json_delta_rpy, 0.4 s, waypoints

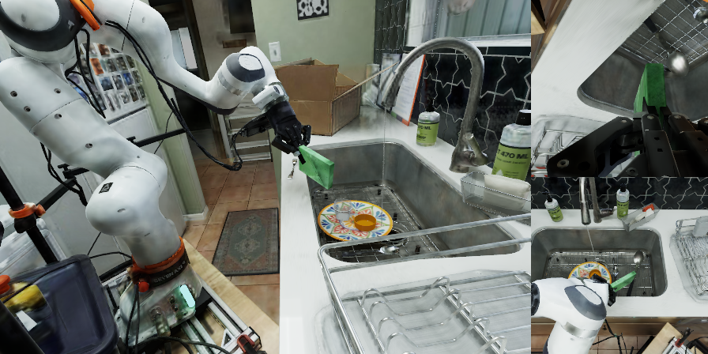R 399 -141 380, -6 -60 -80, 99 -16 4, 7. Camera -93 -593 659, 55 71 -43, 74 -66 -14

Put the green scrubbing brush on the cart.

{"arm": {"position": {"x": -36.4, "y": 51.8, "z": -40.7}, "rotation": {"roll": -9.6, "pitch": 3.8, "yaw": -5.7}, "grip": 0.00}}
